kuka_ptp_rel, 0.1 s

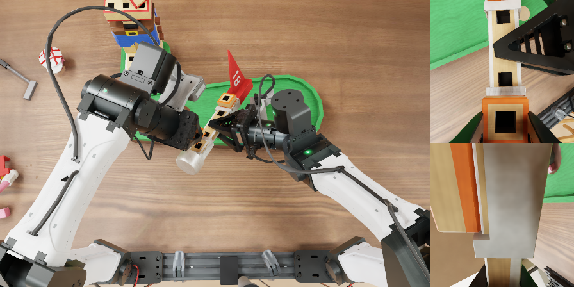R joints 28 84 40 13 -40 89, 287 27 168, 28 88 -38, -43 -24 -87, 16. L joints -24 85 84 -74 22 -3, 253 72 226, 6 -44 -90, -41 -83 38, 31. Camera 32 22 907, 28 1 -96, -1 -100 -1

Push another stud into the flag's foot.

R: GRIP(0.0)
L: GRIP(18.6)
